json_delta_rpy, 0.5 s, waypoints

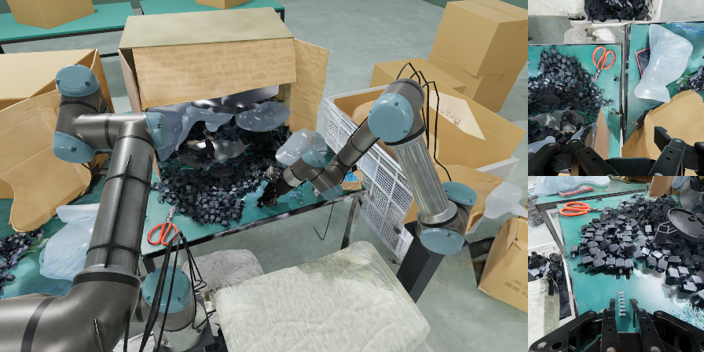R 381 79 22, 25 59 -77, 92 -39 0, 24. L 378 538 425, 48 1 -88, 0 100 1, 87. Camera -512 412 1005, 70 -27 -66, -36 -93 0

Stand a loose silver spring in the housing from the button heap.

{"right": {"position": {"x": 1.1, "y": 2.7, "z": -4.1}, "rotation": {"roll": 0.0, "pitch": 0.0, "yaw": 0.1}, "grip": 0.27}}
